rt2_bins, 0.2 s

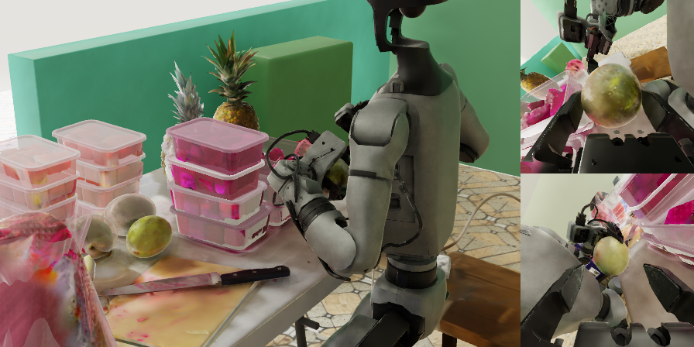R 143 -105 150, 19 98 -8, 71 -19 -67, 82. L 145 -31 133, -10 -94 -31, -88 23 -42, 76. Camera -329 1191 640, 42 -83 -36, -89 -45 0

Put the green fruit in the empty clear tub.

0 129 137 125 127 129 127 0 128 128 127 129 128 128 144
